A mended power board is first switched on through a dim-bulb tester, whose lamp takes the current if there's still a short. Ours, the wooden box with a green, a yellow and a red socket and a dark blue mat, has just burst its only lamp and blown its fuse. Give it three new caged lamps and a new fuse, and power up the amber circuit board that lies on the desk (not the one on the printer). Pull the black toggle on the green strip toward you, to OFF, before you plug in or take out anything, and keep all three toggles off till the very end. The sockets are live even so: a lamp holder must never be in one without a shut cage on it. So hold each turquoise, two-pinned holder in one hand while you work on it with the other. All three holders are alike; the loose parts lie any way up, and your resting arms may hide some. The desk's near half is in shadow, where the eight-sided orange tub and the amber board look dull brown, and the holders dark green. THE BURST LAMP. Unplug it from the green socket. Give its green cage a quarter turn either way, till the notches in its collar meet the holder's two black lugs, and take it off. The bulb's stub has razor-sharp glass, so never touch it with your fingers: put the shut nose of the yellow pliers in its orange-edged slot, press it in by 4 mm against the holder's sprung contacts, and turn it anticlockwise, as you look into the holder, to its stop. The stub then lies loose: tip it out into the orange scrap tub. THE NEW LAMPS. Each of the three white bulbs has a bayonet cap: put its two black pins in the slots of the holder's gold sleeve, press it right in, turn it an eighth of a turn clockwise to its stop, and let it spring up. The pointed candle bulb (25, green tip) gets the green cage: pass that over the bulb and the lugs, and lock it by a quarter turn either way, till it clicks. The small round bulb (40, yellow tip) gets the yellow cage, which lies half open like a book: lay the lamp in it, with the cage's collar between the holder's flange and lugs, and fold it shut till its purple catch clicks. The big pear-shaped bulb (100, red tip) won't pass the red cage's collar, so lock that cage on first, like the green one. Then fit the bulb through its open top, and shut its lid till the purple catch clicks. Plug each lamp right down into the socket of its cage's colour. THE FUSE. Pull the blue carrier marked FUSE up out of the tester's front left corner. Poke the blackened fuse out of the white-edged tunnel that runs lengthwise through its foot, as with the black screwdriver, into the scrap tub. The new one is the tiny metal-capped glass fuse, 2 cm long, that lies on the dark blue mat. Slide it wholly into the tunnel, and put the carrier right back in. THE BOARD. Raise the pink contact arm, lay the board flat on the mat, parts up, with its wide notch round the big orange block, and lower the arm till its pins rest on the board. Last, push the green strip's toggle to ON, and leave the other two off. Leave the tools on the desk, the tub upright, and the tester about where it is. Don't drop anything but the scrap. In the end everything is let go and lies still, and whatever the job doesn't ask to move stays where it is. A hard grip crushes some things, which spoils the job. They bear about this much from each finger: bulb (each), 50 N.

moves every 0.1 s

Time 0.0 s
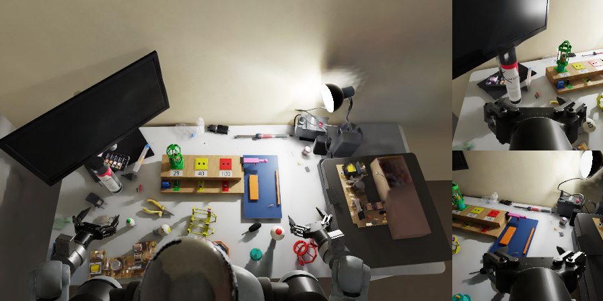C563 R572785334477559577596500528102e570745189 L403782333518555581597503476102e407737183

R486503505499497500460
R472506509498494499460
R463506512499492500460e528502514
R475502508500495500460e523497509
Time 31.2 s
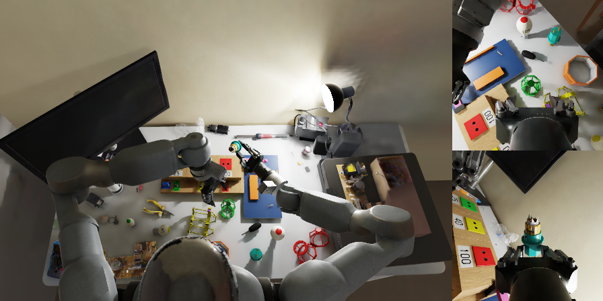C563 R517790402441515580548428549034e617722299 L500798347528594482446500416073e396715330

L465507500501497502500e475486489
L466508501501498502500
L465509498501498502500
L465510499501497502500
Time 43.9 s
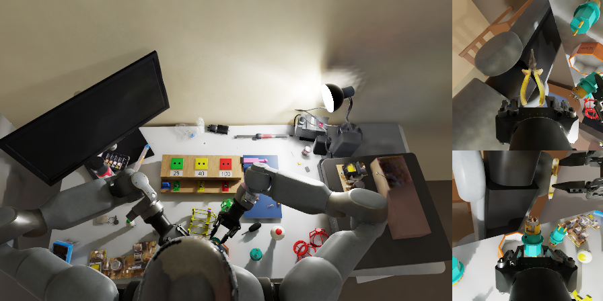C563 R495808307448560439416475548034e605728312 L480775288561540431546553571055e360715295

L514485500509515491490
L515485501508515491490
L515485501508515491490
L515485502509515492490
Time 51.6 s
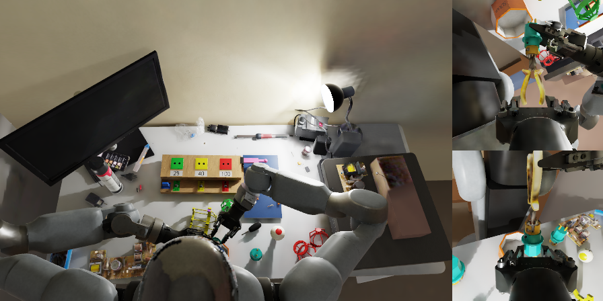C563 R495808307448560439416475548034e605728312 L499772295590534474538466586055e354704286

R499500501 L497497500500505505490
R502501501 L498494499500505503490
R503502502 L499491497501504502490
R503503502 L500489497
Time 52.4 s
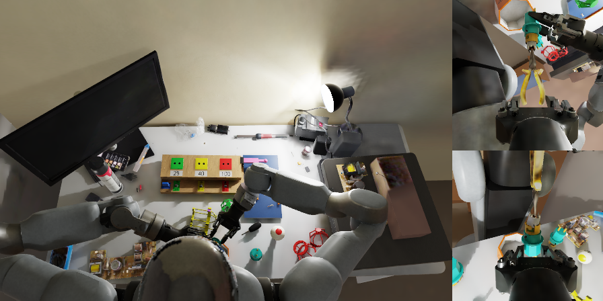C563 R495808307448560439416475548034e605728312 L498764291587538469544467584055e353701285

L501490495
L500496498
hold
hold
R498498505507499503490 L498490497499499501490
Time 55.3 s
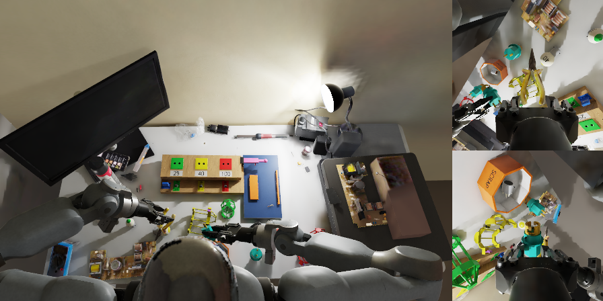C563 R488796317409537517460430440034e627722272 L456790329549587509434531569055e349697269

R501499493515498508490 L480514521492487509490
R502499492515498508490 L479516519491486509490
R502499491515498508490 L478516520491486509490
R502498490515498508490 L478515520491486508490
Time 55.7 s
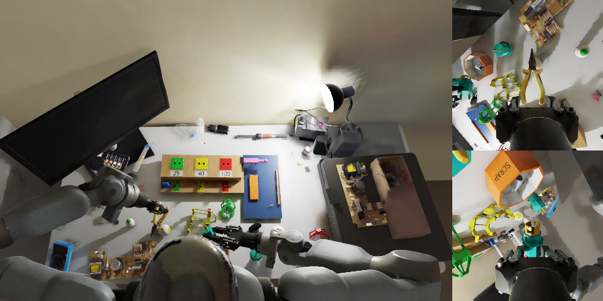C563 R488794315404519522471445421034e627724270 L448796338535593505417529547055e353692283

R502497490515498508490 L478515521491486509490
R502497490515498508490 L478515521491485509490
R502497490516498508490 L479515521492486509490e516484534
R502497491516498508490e495518489 L477516521492486509490e518483534
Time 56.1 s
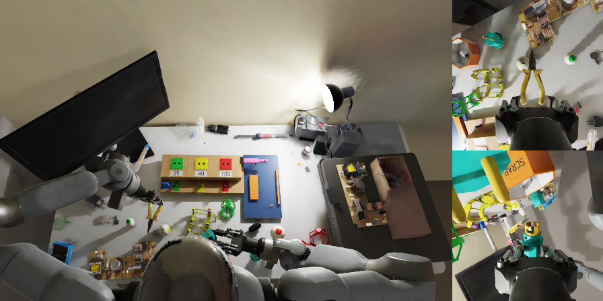C563 R489791312402502522479463409034e625728269 L441802345523597498406523526055e358689295

R501497491515498508490e494520486 L476515521491486509490
R501499496508500504490 L476515522491485509490
L477515523492485510490
L477516521491485510490
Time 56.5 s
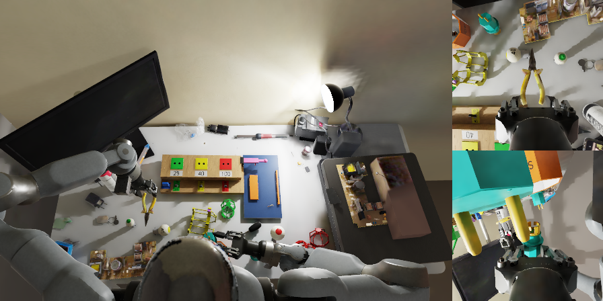C563 R490791310402496521481472406034e624732266 L433808352512599489401512503055e367685308

Re499505490 L477517519491485509490
Re499506488 L479520518493488508490
L483521514495491506490e520504522
L488520510496493504490
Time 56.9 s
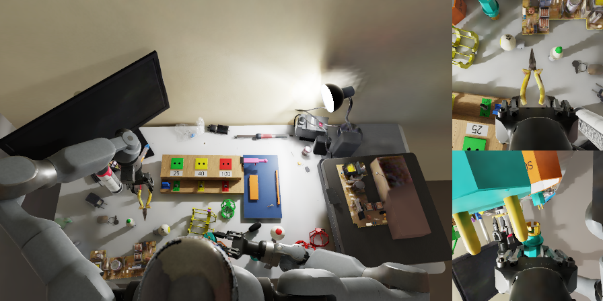C563 R490791310402496521481472406034e624733263 L427815358505598481401503487055e375686317

L492517506498496502490
Re498506488 L496515502
Re498507486 L498512500
L500510500
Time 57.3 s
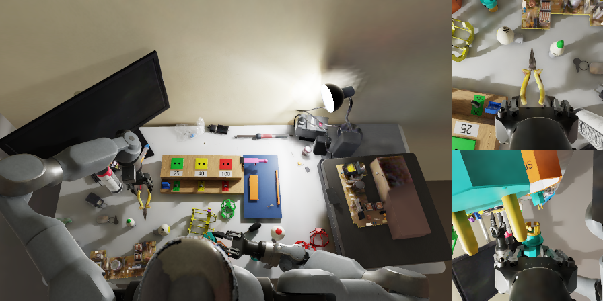C563 R489790310402496521481472406034e624734261 L426820359504598480401501485055e377688320

L500508500
L500508500
L500507500
Re497506487 L500507500
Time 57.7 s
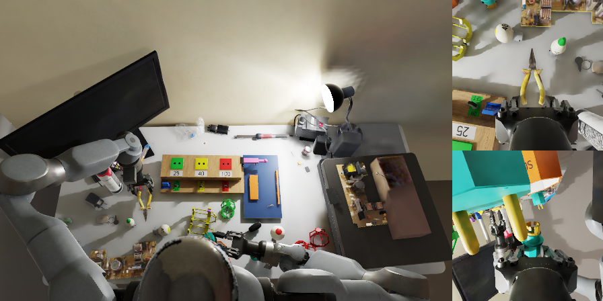C563 R489791310402496521481472406034e623735260 L426823359504598480401501485055e378690320

Re497507485 L500507500
L500504500e505498504
Le504497503
hold
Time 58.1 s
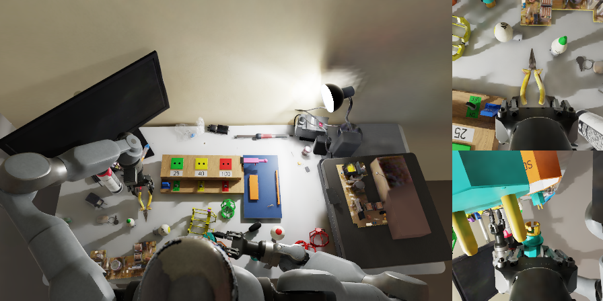C563 R489790310402496521481472406034e623736257 L426824359504598480401501485055e379690321

hold
hold
hold
hold
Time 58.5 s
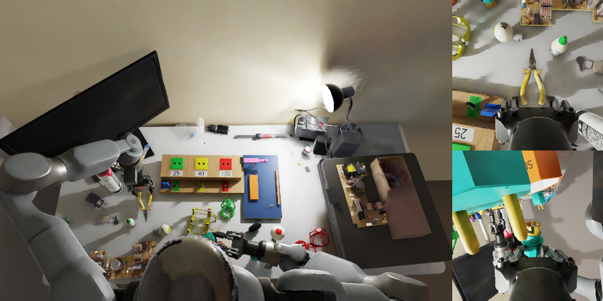C563 R489790310402496521481472406034e623736257 L426824359504598480401501485055e379690321

hold
L500503500
L500506500
L499506499
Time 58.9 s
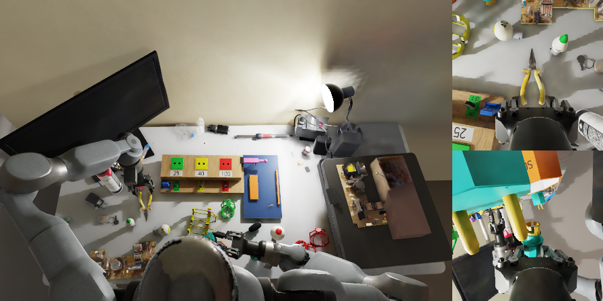C563 R489790310402496521481472406034e623736257 L426825359504598480401501485055e379690322

L499506499
L499506499
L500505499
L500503499500499501523e505498504
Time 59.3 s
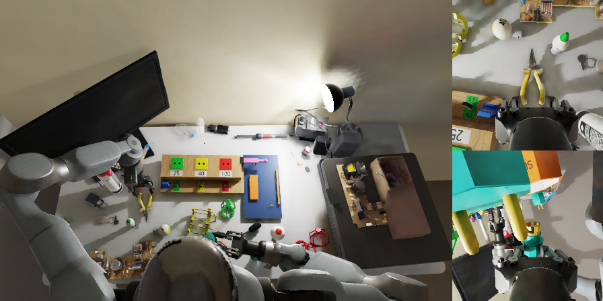C563 R489790310402496521481472406034e623736257 L426827359504598480401501484055e380691322

L500502499500499500523e504497503
L500500499499500500520
L499500499499501500506
hold
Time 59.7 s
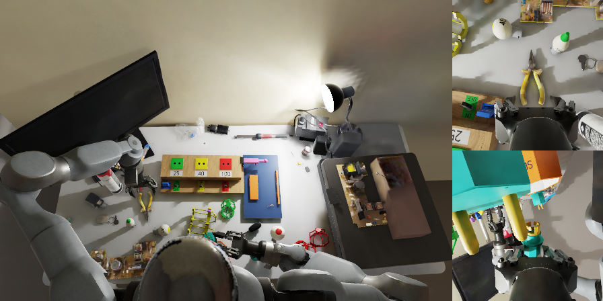C563 R489790310402496521481472406034e623736257 L425827359504598480401501484076e381690323

hold
hold
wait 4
R500490500 L499485501500500500479
R500480500 L498469503501500500479
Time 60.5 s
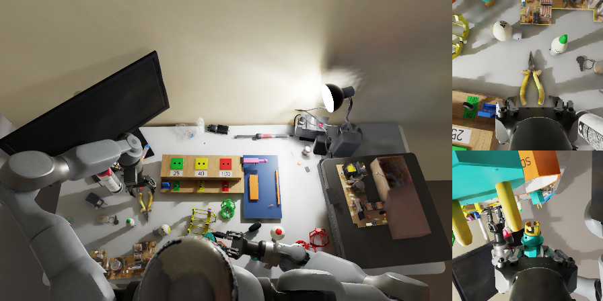C563 R489788310402496521482472406034e623735256 L425824359504598479401501484065e379688321

R501477501 L495468492504501501485
R501480501e504492492 L493476475505502501500
R501483501e503494490 L493482462504503501500
R500489500 L498489476503502500500
